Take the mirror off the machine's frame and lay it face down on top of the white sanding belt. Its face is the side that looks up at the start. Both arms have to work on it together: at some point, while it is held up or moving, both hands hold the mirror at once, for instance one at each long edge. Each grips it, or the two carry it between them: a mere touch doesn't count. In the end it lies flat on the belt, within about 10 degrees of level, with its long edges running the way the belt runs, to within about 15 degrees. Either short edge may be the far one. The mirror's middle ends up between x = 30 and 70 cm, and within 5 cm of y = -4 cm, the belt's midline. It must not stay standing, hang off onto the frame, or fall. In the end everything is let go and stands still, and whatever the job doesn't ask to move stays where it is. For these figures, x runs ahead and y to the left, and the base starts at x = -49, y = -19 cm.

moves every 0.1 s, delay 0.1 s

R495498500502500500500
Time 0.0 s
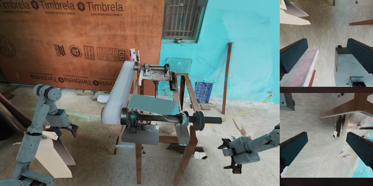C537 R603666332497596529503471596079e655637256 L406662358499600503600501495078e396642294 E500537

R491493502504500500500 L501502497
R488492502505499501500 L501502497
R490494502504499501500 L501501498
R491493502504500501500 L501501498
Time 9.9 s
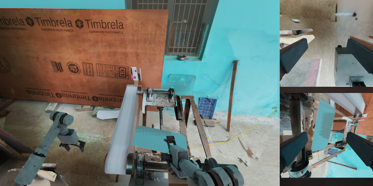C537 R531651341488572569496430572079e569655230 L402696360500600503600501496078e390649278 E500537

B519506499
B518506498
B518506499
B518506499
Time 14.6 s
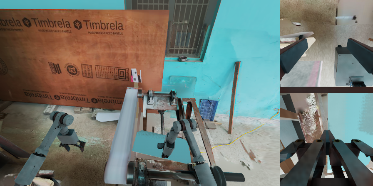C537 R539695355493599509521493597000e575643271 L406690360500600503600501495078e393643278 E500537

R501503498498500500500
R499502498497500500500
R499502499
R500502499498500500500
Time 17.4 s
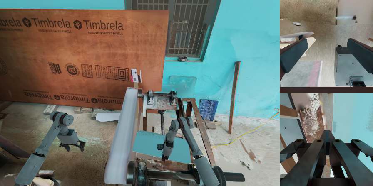C537 R539700353493600499521503598000e580641277 L406690360500600503600501495078e393643278 E500537

R500502500e507500502
R502501501
R500501500
R500502500
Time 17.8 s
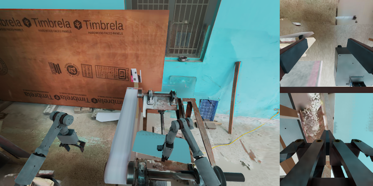C537 R539701353493600498521503598000e581641277 L406690360500600503600501495078e393643278 E500537

R500502500
R500502499
R500502500
R500502500
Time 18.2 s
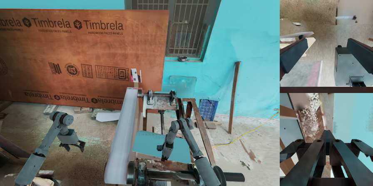C537 R539702353493600499521503598000e581641277 L406690360500600503600501495078e393643278 E500537

R500502500
R500502500
R500502500
hold
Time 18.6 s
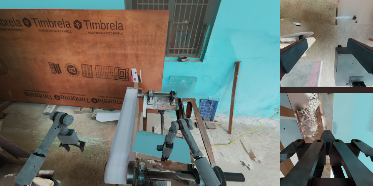C537 R539703354493600499521503598000e581641277 L406690360500600503600501495078e393643278 E500537

hold
Re505499502
Re505499502
hold
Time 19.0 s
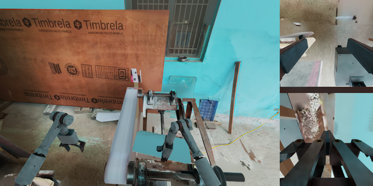C537 R539703353492600498521503598000e582641277 L406690360500600503600501495078e393643278 E500537

hold
hold
R501499504
R501499509
R502499511
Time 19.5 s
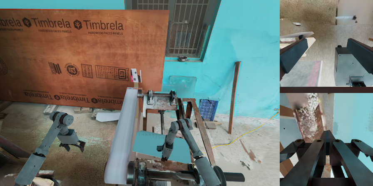C537 R539704354493600498521503598000e582641278 L406690360500600503600501495078e393643278 E500537

R502499511
R502499512
R502499512
R501493505
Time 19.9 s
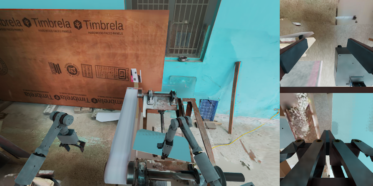C537 R540704358493600498521504598000e582639282 L406690360500600503600501495078e393643278 E500537

R500487498
R499477499
R500469502
R501469506
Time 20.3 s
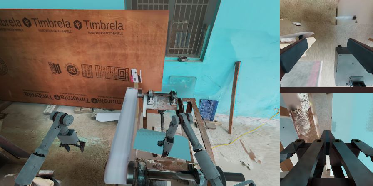C537 R541697359493600498521503598000e582638284 L406690360500600503600501495078e393643278 E500537

R501473508
R500484506
R499495502
hold
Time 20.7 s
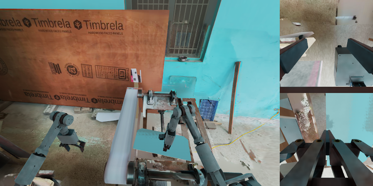C537 R541688362493600499521502598000e582636288 L406690360500600503600501495078e393643278 E500537

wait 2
R501499502503500500540
R501498503507501499540
R502497504512501499540
R503497505515500499540
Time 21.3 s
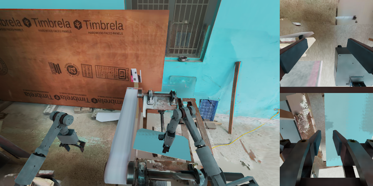C537 R541687363493600507522495598033e583638284 L406690360500600503600501495078e393643278 E500537

R504498504515500498537
R503498504515500498525
R501499501509500499510
R502499500508500499500
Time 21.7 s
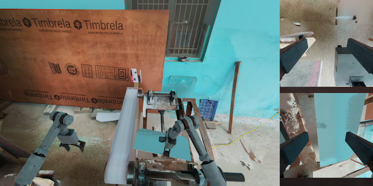C537 R542686365496596527522474594076e587643274 L406690360500600503600501495078e393643278 E500537

R502497504511500499500
R502499502509500499500
R502499502508501499500
R502498502509501499500
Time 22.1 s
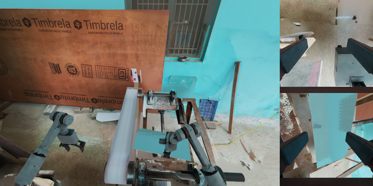C537 R543685367498591541522461589077e589646268 L406690360500600503600501495078e393643278 E500537

R501498501508500499500
R501499501507500499500
R501499501506500500500
R502499501506500500500
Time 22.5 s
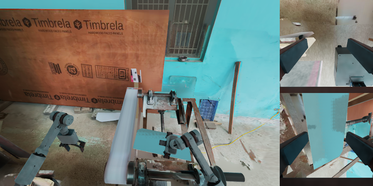C537 R543684368499586551522450584077e592648262 L406690360500600503600501495078e393643278 E500537

R502499502506500499500
R501500501505500499500
R500499501506500499500
R500499500504500500500
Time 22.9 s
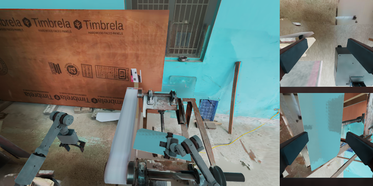C537 R544683369500581559521442579077e594650258 L406690360500600503600501495078e393643278 E500537

R501500500504500500500
R501498502505500499500
R501499500505500499500
R501499501506500500500
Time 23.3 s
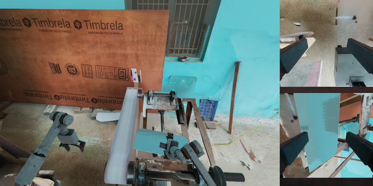C537 R544683370501576565521437574077e596650254 L406690360500600503600501495078e393643278 E500537

R501500501506500499500
R501499500504500499500
hold
hold
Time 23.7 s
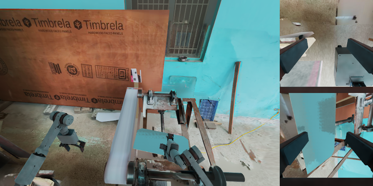C537 R545682371502572570520431570077e598651251 L406690360500600503600501495078e393643278 E500537

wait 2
R498504499
R497509498
R497513496500499500500
R497513495
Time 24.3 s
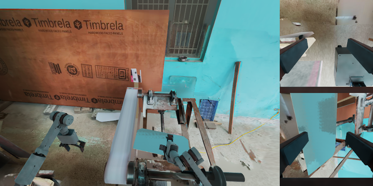C537 R544684370502571570520431569077e598651250 L406690360500600503600501495078e393643278 E500537

R497513495
R497509497
R497510497499499500500
R497512497
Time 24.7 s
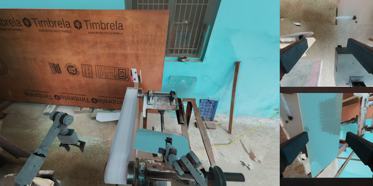C537 R543689369502571570520431570077e598652248 L406690360500600503600501495078e393643278 E500537

R497513497
R497510497
R499510501
R499511505
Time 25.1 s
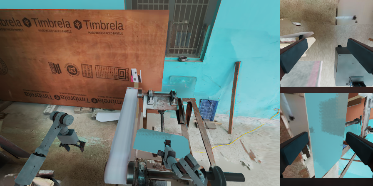C537 R542694368501572570519431570077e598652247 L406690360500600503600501495078e393643278 E500537

R499512506500499500500
R500508504
R501507506
R501509508
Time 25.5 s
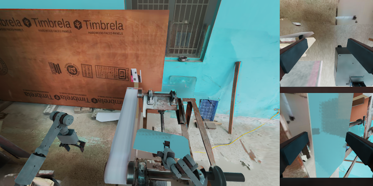C537 R541699370500572570519432571077e598652248 L406690360500600503600501495078e393643278 E500537

R501506506
R500506506
R500508509
R501506506
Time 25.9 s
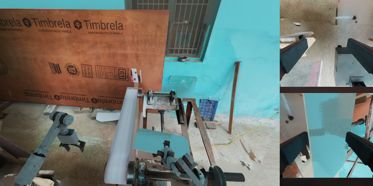C537 R542703373501572570519432571077e598651249 L406690360500600503600501495078e393643278 E500537

R501505506
R500508508
R500506506
R501501506501500500500
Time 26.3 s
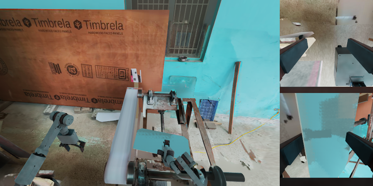C537 R543706376501572570519432570077e598651252 L406690360500600503600501495078e393643278 E500537

R502498509502500500500
R501496508502500500500
R499494505502500500500
R499493505502500499500
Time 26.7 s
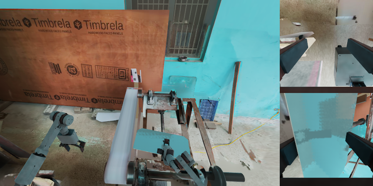C537 R543705378501570571518430569077e598651253 L406690360500600503600501495078e393643278 E500537

R499493505503501499500
R499489504504500500500
R499488501504500500500
R500482502507501499500
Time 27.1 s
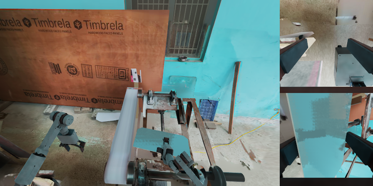C537 R543702380502567574518427566077e598651252 L406690360500600503600501495078e393643278 E500537

R499477502508500498500
R500476502509500498500
R501476503510501499500
R501480503509501499500
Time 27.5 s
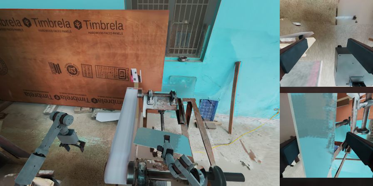C537 R543693381505557582516419556077e598651249 L406690360500600503600501495078e393643278 E500537

R501483503507500499500
R501489502505500499500
R501493501e497500494
R500497500
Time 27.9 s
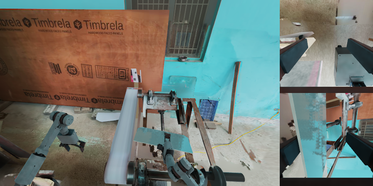C537 R544687382506549587515414548077e598652247 L406690360500600503600501495078e393643278 E500537

hold
hold
hold
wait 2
R499499496500500500460
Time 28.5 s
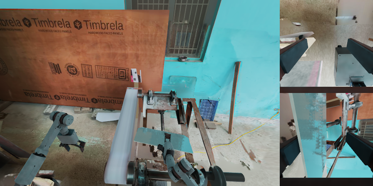C537 R544687382506549587515414548077e597652246 L406690360500600503600501495078e393643278 E500537

R498499493500500500460
R498500492500500500460
R498500492500500500460
R499499493500500500466
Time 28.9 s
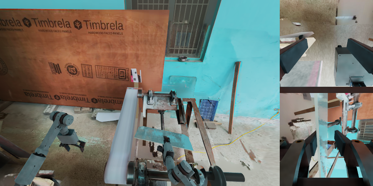C537 R543687380506549587515413548028e597652244 L406690360500600503600501495078e393643278 E500537

R499499494500500500479
R499499496
R500499498
R501495499500500499500 L501498501500500499500
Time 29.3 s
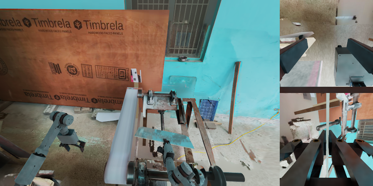C537 R543686378506549587514413548004e597652243 L406690360500600503600501495078e393643278 E500537

R503492499500500497497 L502497501500500497500
R506491500499500496497 L503496502500499495500
R507490500499500496497 L504495503501499494500
R507487500 L504494504501499494500
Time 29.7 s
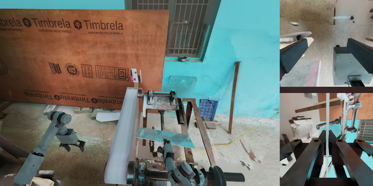C537 R544684377508550586511414549004e597652243 L407689360504600502600496496078e393643278 E500537

R506486500 L504495503500499494500
R506486501 L504494504500500494500
R504491501 L502496503501500496500
R502490501498500500497 L502497502501499497500
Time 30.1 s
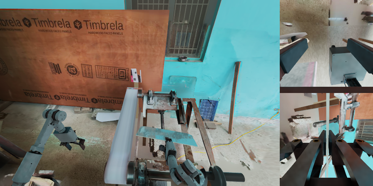C537 R546679377508550586510414549004e598652244 L409687361513599503599487496078e394643279 E500537

R501487501494499501497 L503497501500500497500
R501484503493499502497 L502496502500500497500
R501483504494499501497 L502496502500499496500
R500483503494499501497 L502497502500499496500
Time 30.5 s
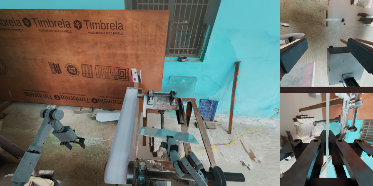C537 R547675377507558581510419557004e598652248 L410686362518598503598482497078e394642279 E500537

R500487503496499501497 L502498502
R500486503496500501497 L502497502501500497500
R501486502493500502497 L503496502501500496500
R500483504493500502497 L502496501500500496500
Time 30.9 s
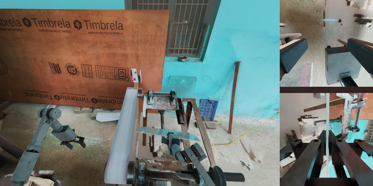C537 R548670377505565576511424564004e596650254 L411685362522597503597478497078e394642280 E500537

R501483504493501502497 L502496502500500496500
R500483503493501502497 L502496502500499496500
R500483504493502502497 L503496502500499496500
R500484505493504503497 L504496503501500496500
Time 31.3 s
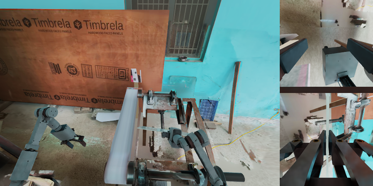C537 R548664378504573568514432572004e592648263 L412684363528596504596472498078e394642280 E500537

R499484505492504503497 L504495503501500495500
R499485504492504502497 L503495502500499495500
R499484504492506503497 L503495503500499495500
R499484505491507504497 L504494504501499494500
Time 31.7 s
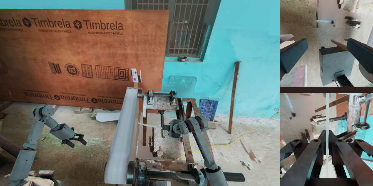C537 R548659379506582558522443579004e585643274 L414682364535594504594465498078e395642281 E500537

R499484505491507503497 L504494504501499493500
R499484505491509503497 L505494503501499493500
R499484506490510504497 L505494504500499493500
R499487505493508504497 L504495503500500494500
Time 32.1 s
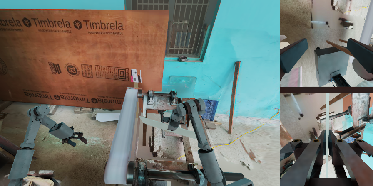C537 R549653380508589544535456583004e577636285 L416680365544590505590456499078e395641282 E500537

R499487506492509504497 L504494504501500493500
R499487505489511505497e496474531 L506492504501499492500
R499488505494507504497e503481524 L504494503500499495500
R502490506494508504497 L504494503500499494500
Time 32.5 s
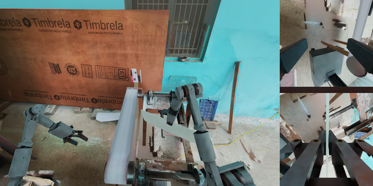C537 R548648382507595532549469582004e573627296 L418678367553585506585447499078e396641283 E500537

R501491506490512507497 L506492505501499491500
R500489508490514509497 L506492505501499490500
R499489508491514509497 L506492505501499491500
R499490508491514509497e503477520 L506491505501499491500
